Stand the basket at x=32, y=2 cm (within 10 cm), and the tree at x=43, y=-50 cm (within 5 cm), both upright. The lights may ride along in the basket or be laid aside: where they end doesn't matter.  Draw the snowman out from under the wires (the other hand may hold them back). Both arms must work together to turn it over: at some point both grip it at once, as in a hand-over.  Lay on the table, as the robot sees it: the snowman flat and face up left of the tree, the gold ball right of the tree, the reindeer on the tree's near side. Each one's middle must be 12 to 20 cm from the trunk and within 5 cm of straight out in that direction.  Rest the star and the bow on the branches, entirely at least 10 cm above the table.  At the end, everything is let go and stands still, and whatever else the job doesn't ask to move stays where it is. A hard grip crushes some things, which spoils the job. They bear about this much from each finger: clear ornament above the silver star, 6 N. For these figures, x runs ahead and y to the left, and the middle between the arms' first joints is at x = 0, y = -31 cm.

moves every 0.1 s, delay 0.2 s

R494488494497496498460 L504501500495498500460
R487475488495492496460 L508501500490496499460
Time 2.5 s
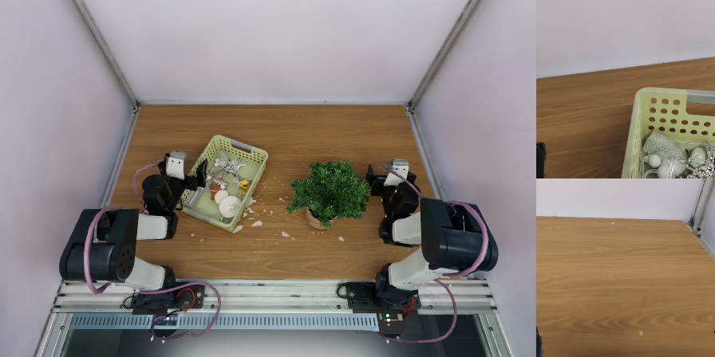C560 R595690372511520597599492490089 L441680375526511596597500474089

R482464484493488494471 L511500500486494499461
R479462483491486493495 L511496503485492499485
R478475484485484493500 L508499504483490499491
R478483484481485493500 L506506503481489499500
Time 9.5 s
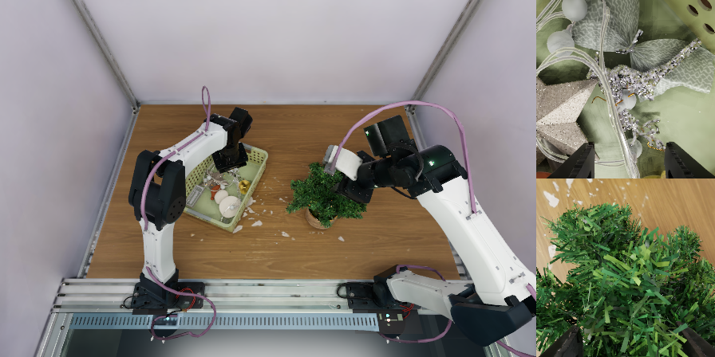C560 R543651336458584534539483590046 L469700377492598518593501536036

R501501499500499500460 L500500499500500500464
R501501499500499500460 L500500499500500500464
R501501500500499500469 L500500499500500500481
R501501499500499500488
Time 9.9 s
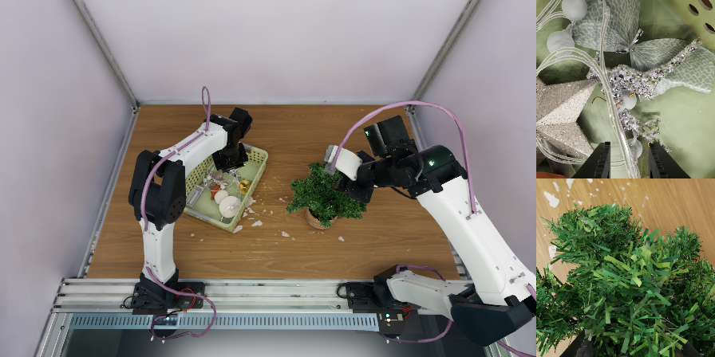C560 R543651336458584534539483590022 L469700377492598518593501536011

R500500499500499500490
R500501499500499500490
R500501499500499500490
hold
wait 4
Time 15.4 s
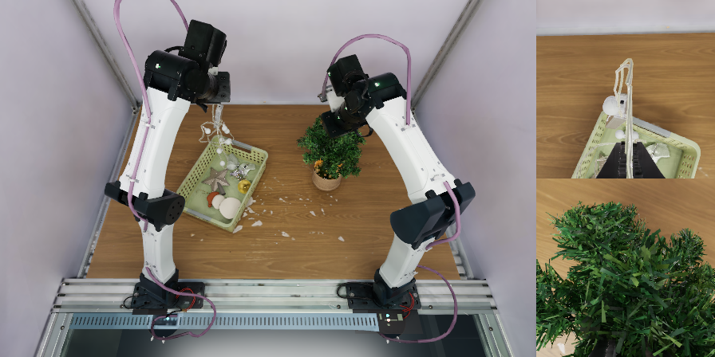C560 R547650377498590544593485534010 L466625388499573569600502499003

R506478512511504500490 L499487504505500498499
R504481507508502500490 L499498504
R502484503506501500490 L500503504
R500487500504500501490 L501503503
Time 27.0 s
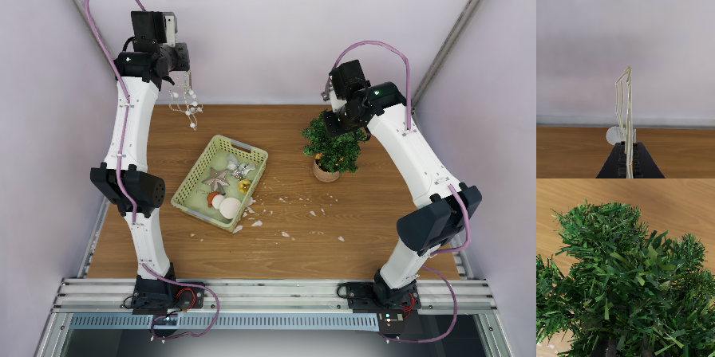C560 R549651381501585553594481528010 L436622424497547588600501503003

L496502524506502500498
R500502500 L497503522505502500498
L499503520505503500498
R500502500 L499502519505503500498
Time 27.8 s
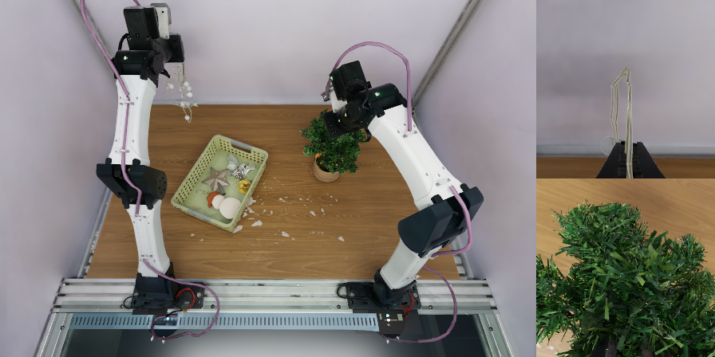C560 R549651381501584554594481528010 L432619432498538593600501502003

R500502501 L502511508
R500502500 L503511508
R499502500 L503511508
R499502500 L503511508
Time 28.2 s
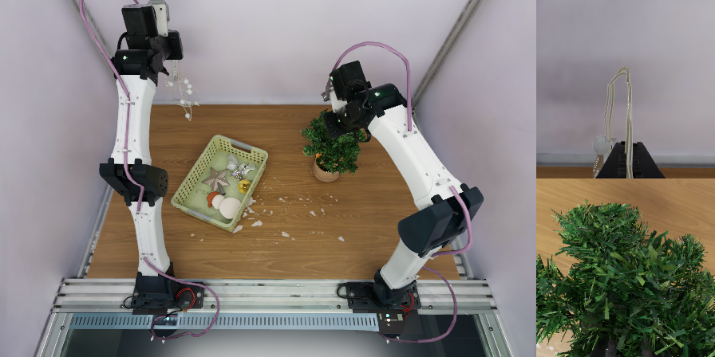C560 R549651381501584554594481527010 L431618434498536593600501502003

R499502500 L503511508
R500502500 L502511508
R500502500 L501510507
R500502500 L500506504
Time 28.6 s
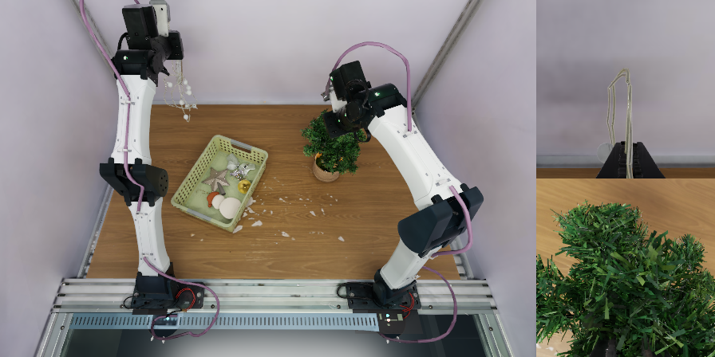C560 R549651381501584554594481527010 L432618434499536593600501501003

R499502500
R499502500 L500497499
L500495499
L500496498
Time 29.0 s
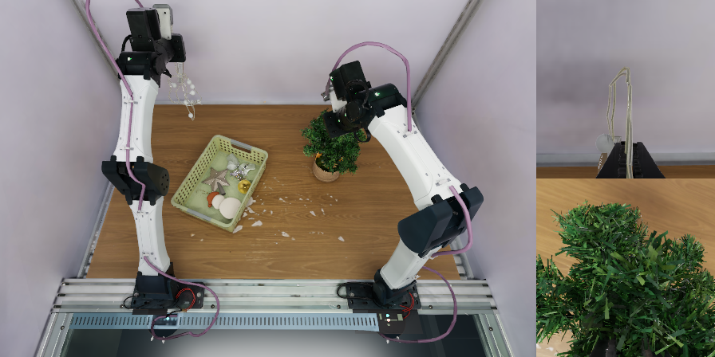C560 R549651381501584554594481527010 L432622436500537593600501500003

L500495497
L500495497
L500495497
L499493497
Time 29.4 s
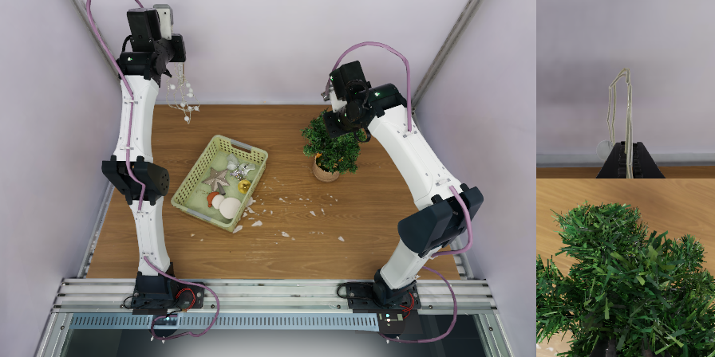C560 R549651381501584554594481527010 L432623437500537593600501500003

L499493497
L500492497
L500493497
L500492497
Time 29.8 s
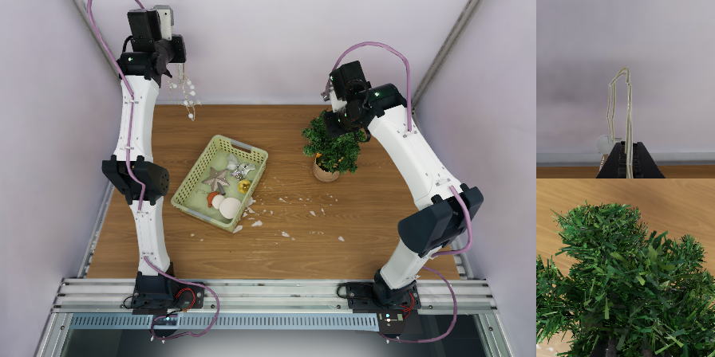C560 R549651382501584554594481527010 L432623437500538593600501500003

L499494497
L499494497
L500497498
L500497498
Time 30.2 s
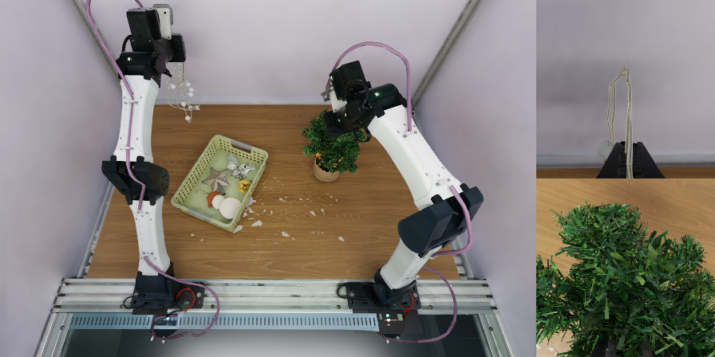C560 R549651382501584554594481527010 L432622437500537593600501500003

L500497498
L500498498
hold
hold
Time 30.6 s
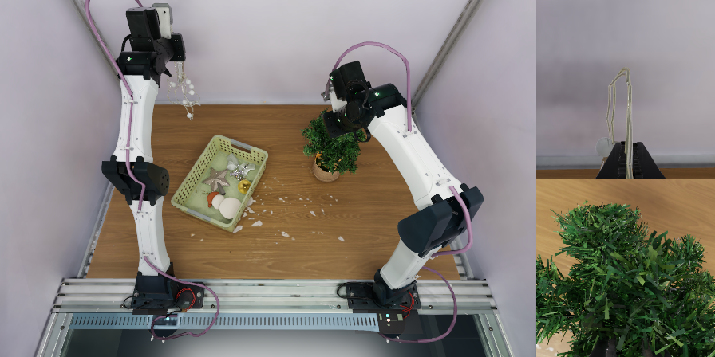C560 R549651382501584554594481527010 L432621436500536593600501500003

hold
L500504500
L500506501
L500506501
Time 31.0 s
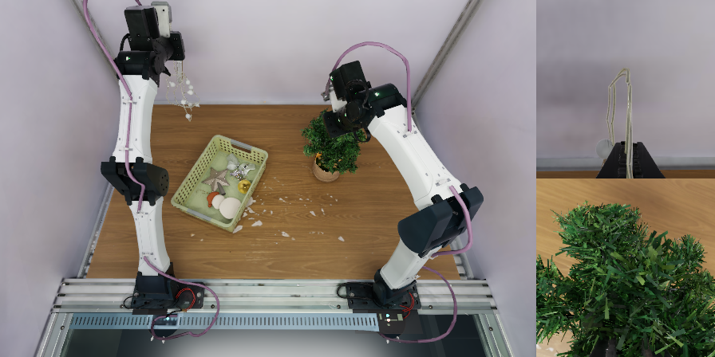C560 R549651382501584554594481527010 L432620436500535594600501500003

L500505502
L500503501
L500502501
L500502501
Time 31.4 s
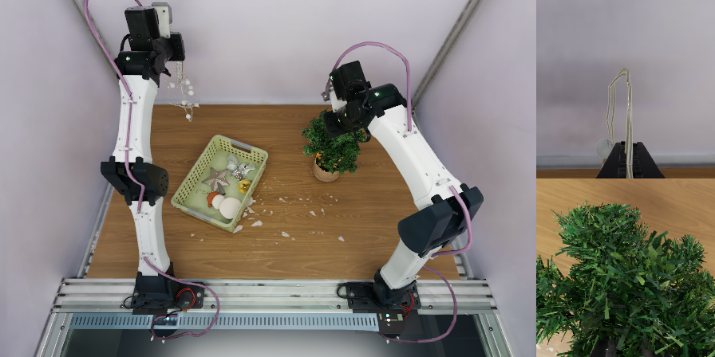C560 R549651382501584554594481527010 L432621436500536593600501500003

L500502501
L500502501
L500502501
L500502501
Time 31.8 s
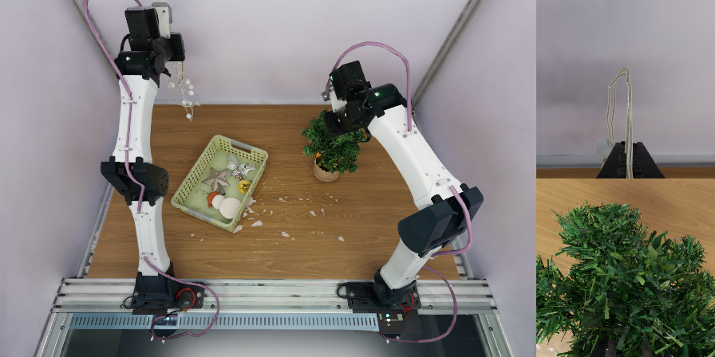C560 R549651382501584554594481527010 L432621436500536593600501500003

L500502501
L500502501
hold
hold
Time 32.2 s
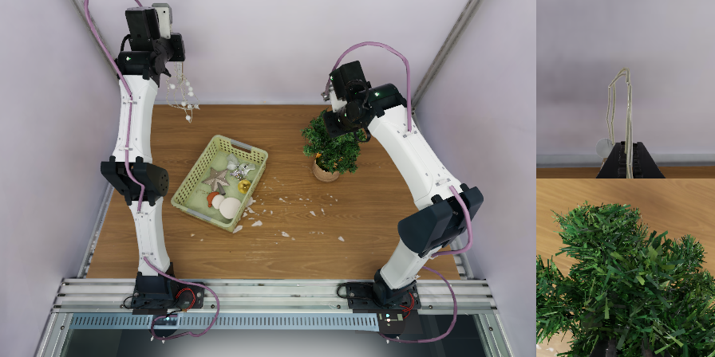C560 R549651382501584554594481527010 L432621436500537593600501500003

L500496501
L500495500
L500495500
L500497501
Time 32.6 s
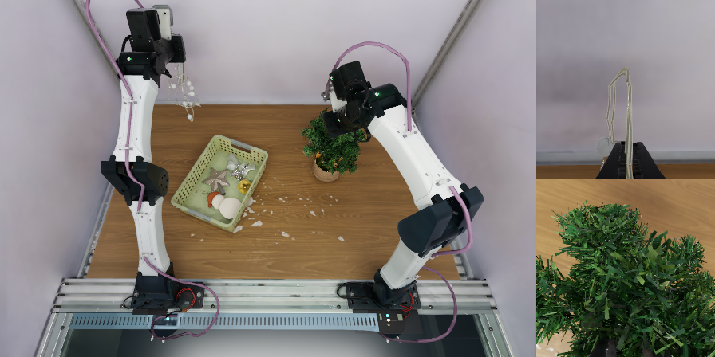C560 R549651382501584554594481527010 L432622436500538593600501500003

L500497501
L500498501
L500506502
L500513503497500500498
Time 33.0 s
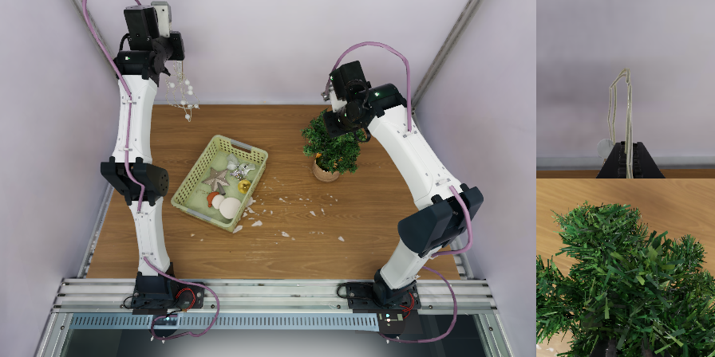C560 R549651382501584554594481527010 L432619435500535594600501500003

L500513503497500500498
L500511503
L500504502
hold
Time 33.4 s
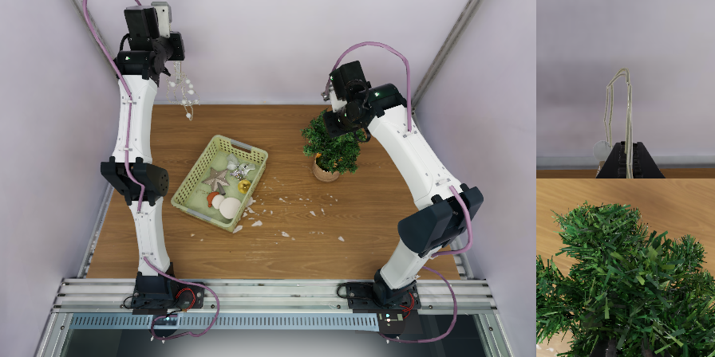C560 R549651382501584554594481527010 L432620435500536593600501500003

hold
hold
hold
hold
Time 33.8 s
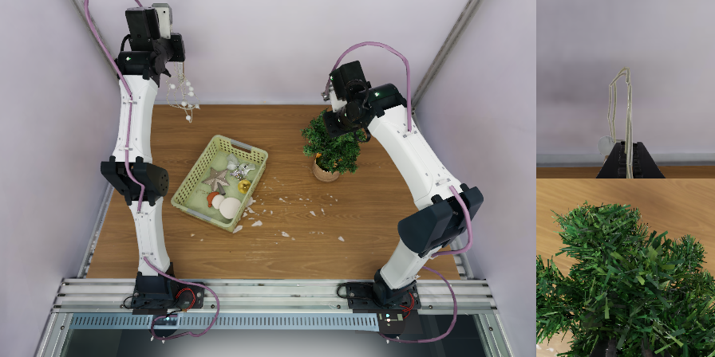C560 R549651382501584554594481527010 L432621436500537593600501500003

hold
hold
hold
hold
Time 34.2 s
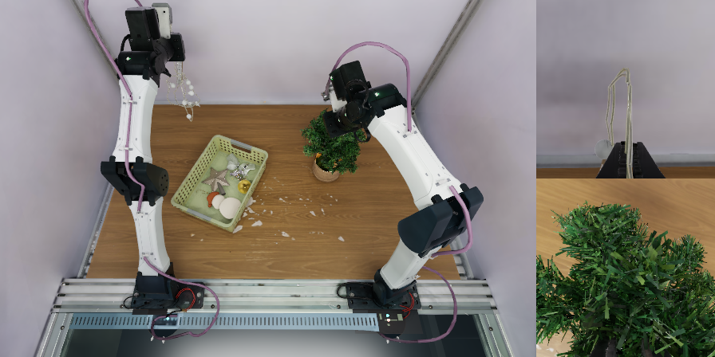C560 R549651382501584554594481527010 L432621436500537593600501500003

hold
hold
hold
hold
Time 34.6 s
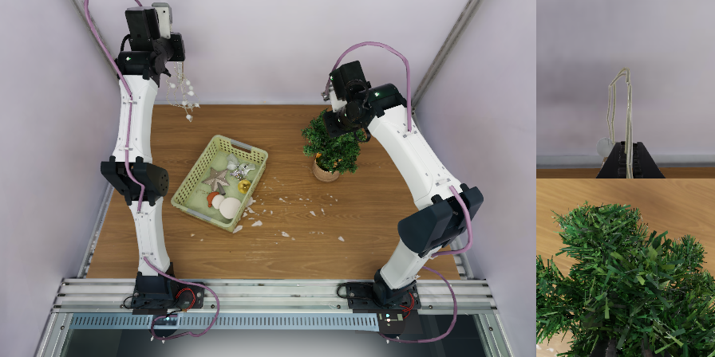C560 R549651382501584554594481527010 L432621436500536593600501500003

hold
hold
hold
L500498499
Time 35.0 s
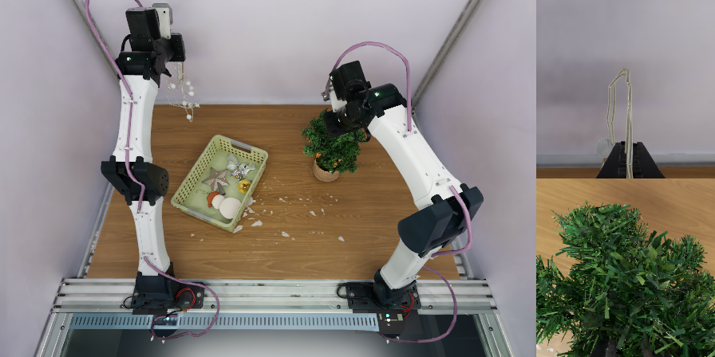C560 R549651382501584554594481527010 L432622436500537593600501500003

hold
hold
hold
hold
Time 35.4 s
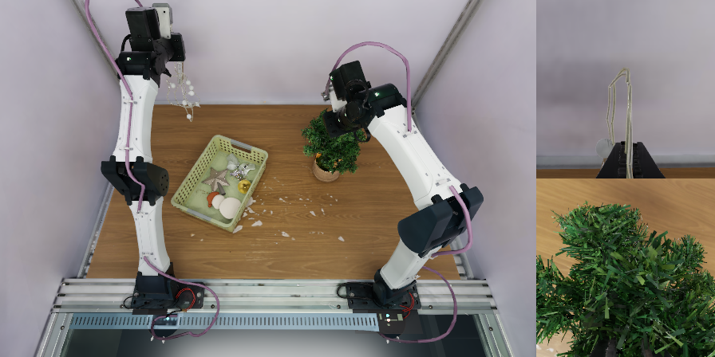C560 R549651382501584554594481527010 L432621436500536593600501500003

hold
hold
hold
L500498498
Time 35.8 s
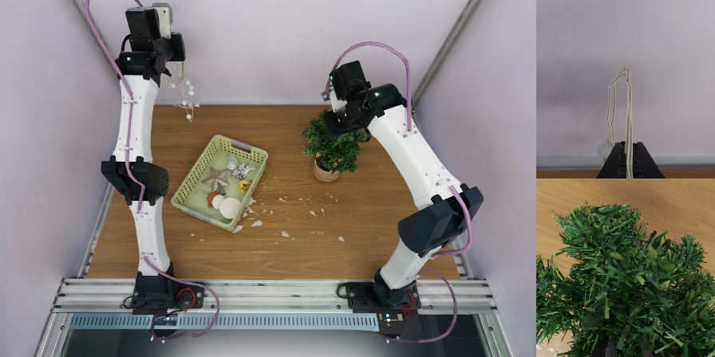C560 R549651382501584554594481527010 L432621436500536593600501500003

L500496498
L500495498
L500495498
L500495498
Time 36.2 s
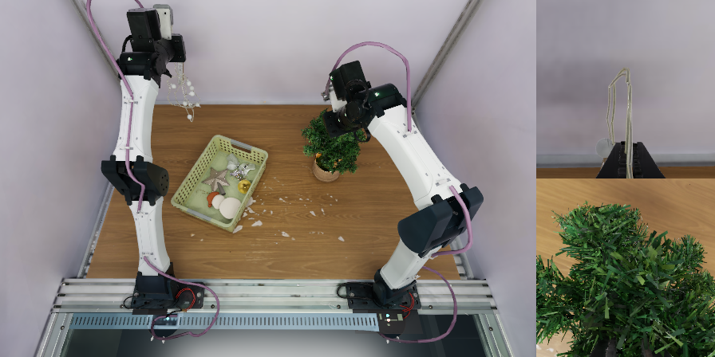C560 R549651382501584554594481527010 L432622437500537593600501500003

L500495498
R500501499500500500537 L495510499497500499498
R500500499500500500537 L491525501494499499498
R500500499500500500531 L487539503490499500498
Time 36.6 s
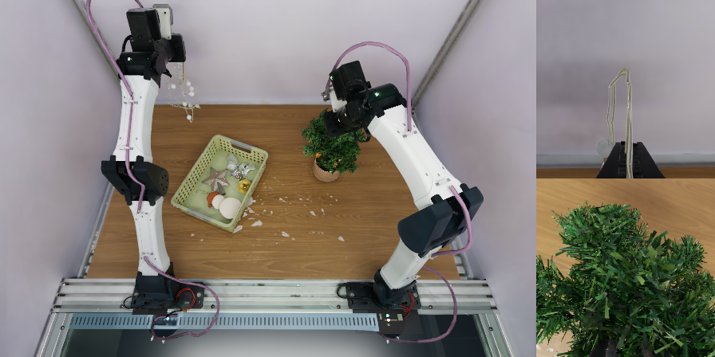C560 R549651382501584554594481527012 L432622436500537593600501500003

R501493498 L484546504489498499498
R501485497 L484544505490499499498
R502481497 L486549506489499499498
R501470492503501501500 L487550506489500499498
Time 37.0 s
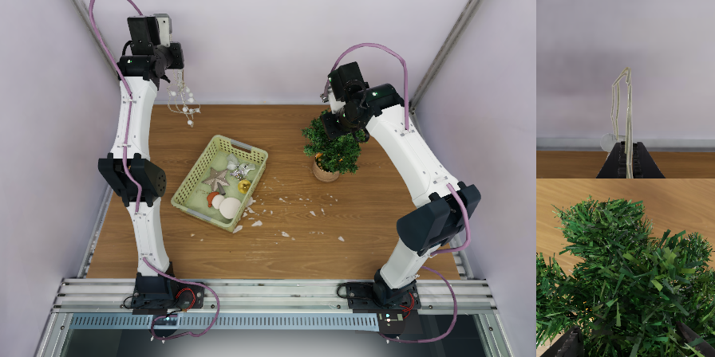C560 R549653381501585552594481528046 L428631437498545589600501502003

R499464487504500501500 L487552507489500499498
R499462483 L488560508487500499498
R490469481502498500500 L488568510485500499498
R484475481501497500500 L488575510484500499498
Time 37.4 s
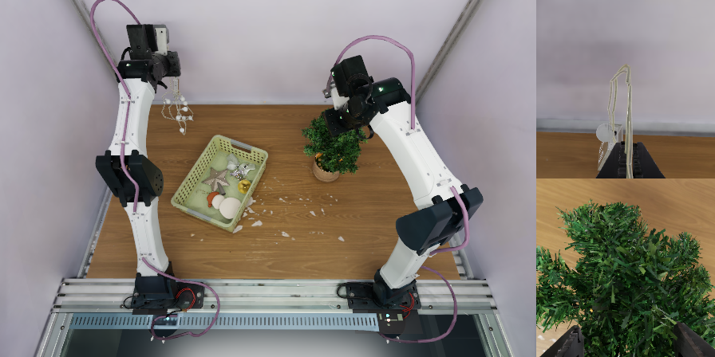C560 R549646380501585553594482528046 L423640437496551586600501504003

R480482482500496500500 L488577509483500499498
R472493486499494500500 L489573505484500499498
R466499489500492500500 L490571502485500499498
R460502492501490501500 L490570501486500499498
